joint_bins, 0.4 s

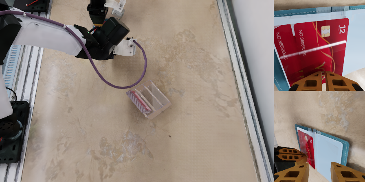R joints 34 108 59 -6 -34 51, 303 14 55, 8 72 -69, -9 -68 -73, 24. L joints -26 101 57 -40 20 -22, 257 114 28, -6 -35 -94, -10 -93 35, 0. Camera 382 -537 753, 2 44 -90, 100 -3 1

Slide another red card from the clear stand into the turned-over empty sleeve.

128 128 128 128 128 128 64 128 128 128 128 128 128 0
